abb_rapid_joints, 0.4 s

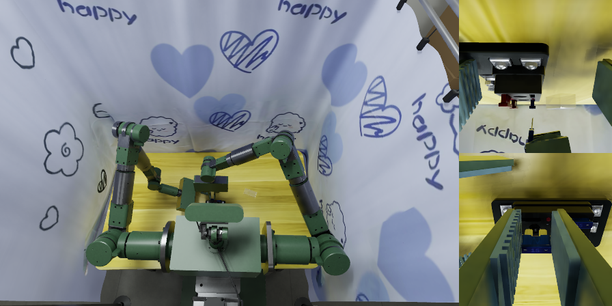R joints -135 -116 160 -92 -31 -56 -91, 288 56 61, -16 1 -99, -1 -100 -1, 18. L joints -34 98 -107 131 -114 45 11, 280 86 22, 0 -80 -60, 100 0 0, 66. Camera -158 -47 1252, 50 2 -86, 3 -100 -1
T_ROB_R: MoveAbsJ [-135.4,-115.5,159.9,-92.4,-31.3,-55.6,-91.0], vmax, fine, tool0;
T_ROB_R: g_MoveTo 17.7;
T_ROB_L: MoveAbsJ [-34.5,97.8,-107.4,130.5,-114.0,45.3,11.3], vmax, fine, tool0;
T_ROB_L: g_MoveTo 66.2;

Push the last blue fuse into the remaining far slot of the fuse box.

T_ROB_R: MoveAbsJ [-135.7,-116.1,159.6,-92.0,-31.5,-55.5,-91.0], vmax, fine, tool0;
T_ROB_R: g_MoveTo 3.5;
T_ROB_L: g_MoveTo 66.5;
